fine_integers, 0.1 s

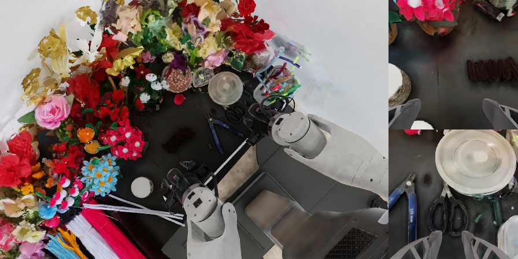R 269 -160 68, 50 7 -87, 10 -99 -2, 22. L 320 101 97, 52 -4 -86, -9 -100 -1, 61. Camera 305 36 1269, 5 -5 -100, -75 -67 0
26944,-15984,6827,-29888,-1467,-7994,2202,31956,10051,9701,30072,-1314,8382,6077

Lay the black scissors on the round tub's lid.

27716,-15283,4837,-30355,-1408,-6880,2096,30333,13037,10896,29891,-1289,8923,6200
